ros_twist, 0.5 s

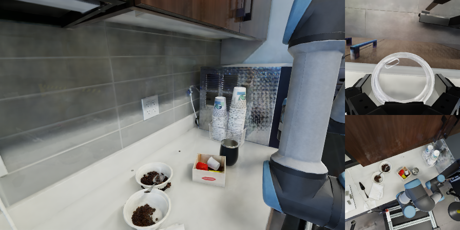R 221 -379 14, 0 0 -100, -18 98 0, 85. Camera 106 484 498, 67 -67 -32, -72 -69 -4

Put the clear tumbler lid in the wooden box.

twist: {linear: {x: -0.001, y: -0.001, z: 0.006}, angular: {x: -0.01, y: 0.00, z: 0.00}}
gripper: {position: 0.077}
